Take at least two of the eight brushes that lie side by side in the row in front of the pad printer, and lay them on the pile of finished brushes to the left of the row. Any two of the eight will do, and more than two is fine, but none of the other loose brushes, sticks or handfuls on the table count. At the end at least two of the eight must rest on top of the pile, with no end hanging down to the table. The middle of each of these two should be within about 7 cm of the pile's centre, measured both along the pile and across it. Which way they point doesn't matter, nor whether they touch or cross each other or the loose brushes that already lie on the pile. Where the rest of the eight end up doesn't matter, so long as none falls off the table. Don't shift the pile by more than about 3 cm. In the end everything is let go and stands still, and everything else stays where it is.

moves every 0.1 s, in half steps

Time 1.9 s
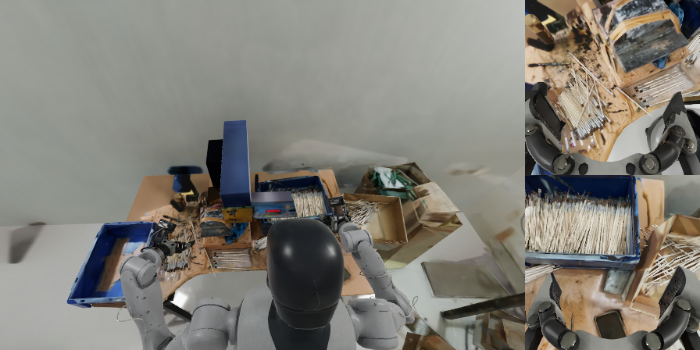C550 R581744394486548587599501515121e623754291 L408736362527556578595500468121e409747254

L518520493494510509460
L535542488489522516460
L543554486486528522460e471458470
L546558484483528523460e464446467
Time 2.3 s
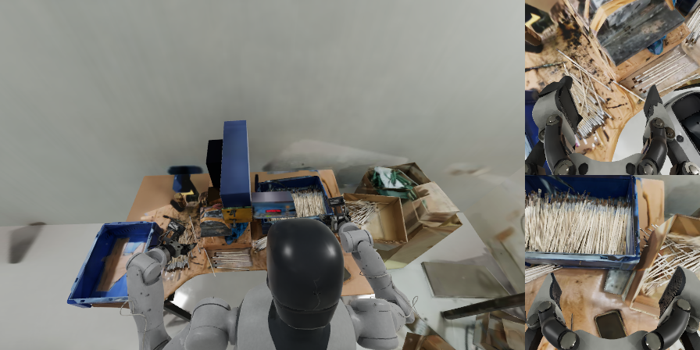C550 R581744394486548587599501515121e623754291 L413743360530563572590507456077e407744251

L529540485487516514460
L529538487490516512460
L537548485486524520470e469452490
L530534489489518514483e466446487
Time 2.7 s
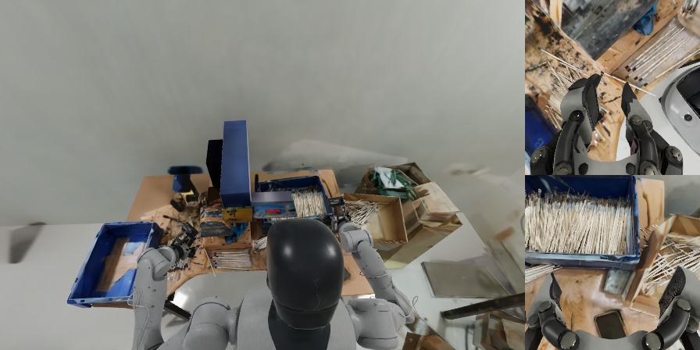C550 R581744394486548587599501515121e623754291 L420752357531573561581514443022e402736249

L529538485489520514494
L538550483486524520500
L530534489490516512500e477464506
L530534489489518514500e473456511
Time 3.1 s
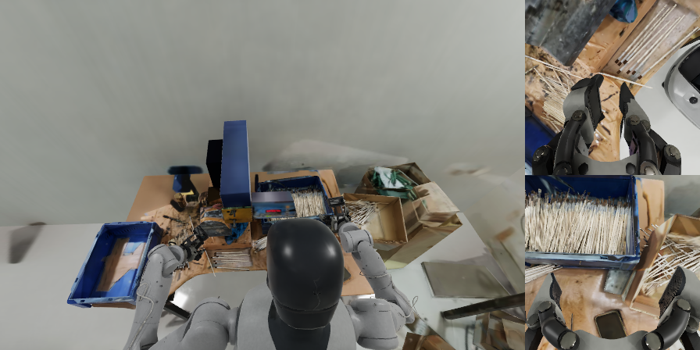C550 R581744394486548587599501515121e623754291 L426760354530581550570517431017e396729250

L536550482486526522500
L531534487492518513500
L530534489492518513500
L539546489486524520500e469448545
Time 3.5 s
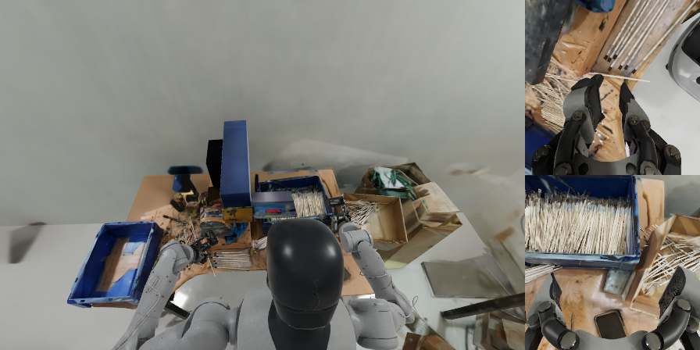C550 R581744394486548587599501515121e623754291 L431768352527587541559519422017e393723253

L530532489490518512500e475454534
L526534491491520515500
L534550490488524520500
L524534492489518514500
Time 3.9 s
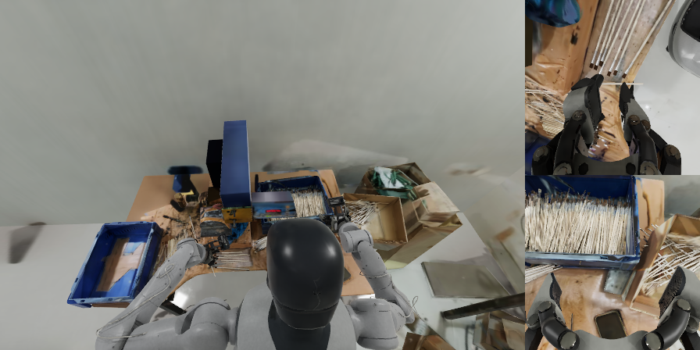C550 R581744394486548587599501515121e623754291 L439777349522593529542518411017e387707268

L520536493489518516500
L531550500488522520500
L514548488488522522500e538338644
L522558490484526521500e557418639
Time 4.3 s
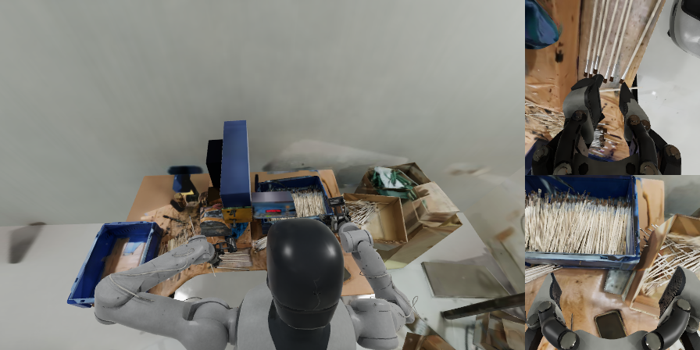C550 R581744394486548587599501515121e623754291 L444784349515597521530516406017e390679290

L531562500482528521500
L522540500489518514500
L520536504492514513500
L519538510491516515500
